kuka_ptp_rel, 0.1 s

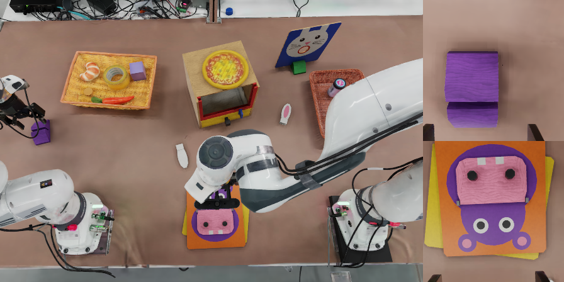R joints 13 19 72 -124 -24 127 -80, 62 17 203, 0 0 -100, -3 100 0, 84. L joints 18 10 14 -140 -1 138 18, 345 767 78, -20 -8 -98, 26 -97 3, 84. Camera -98 23 1034, 35 0 -94, -1 -100 -1

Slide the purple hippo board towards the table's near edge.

R: GRIP(84.3)
L: PTP_REL {A1 0.15, A2 -2.08, A3 0.06, A4 0.36, A5 0.54, A6 -2.25, A7 -0.23}
L: GRIP(84.6)
